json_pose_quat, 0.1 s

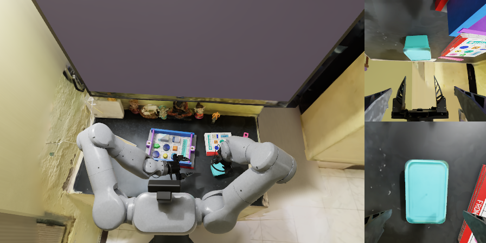R 277 -295 111, 0 0 -100, 96 26 0, 77. L 256 -119 138, 16 -90 -41, 98 17 0, 69. Camera -88 -43 1285, 48 -2 -88, 1 -100 2
{"right": {"position": [0.277, -0.295, 0.111], "rotation": [0.003, 0.606, 0.795, 0.000], "gripper": 0.077}, "left": {"position": [0.256, -0.119, 0.138], "rotation": [0.417, 0.540, 0.643, -0.348], "gripper": 0.069}}

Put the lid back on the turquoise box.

{"done": true}
